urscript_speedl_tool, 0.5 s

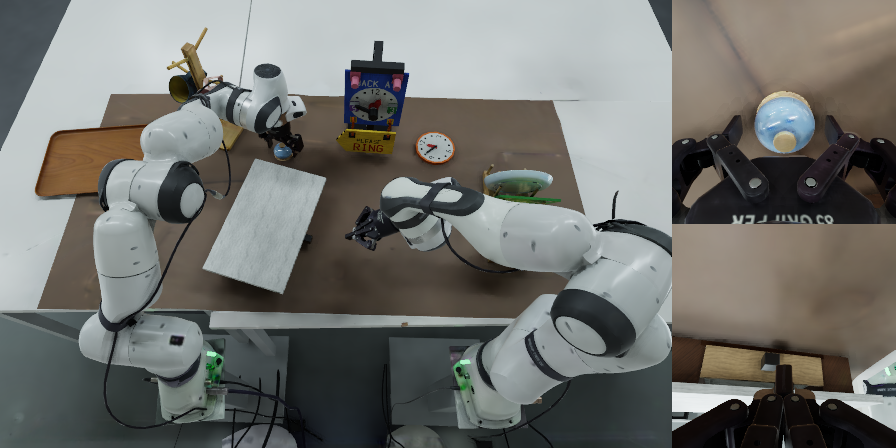R 35 1056 485, -70 71 0, 0 0 -100, 1. L -181 1138 834, 0 100 -2, 91 -1 -41, 88. Camera 1145, 0 90 44, 100 0 0

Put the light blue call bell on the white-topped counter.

speedl(in_tool([0.000, 0.000, 0.000, 0.00, 0.00, 0.00]), a=5) # right
rq_move(255) # right
speedl(in_tool([-0.001, 0.000, 0.001, -0.01, 0.00, 0.00]), a=5) # left
rq_move(117) # left
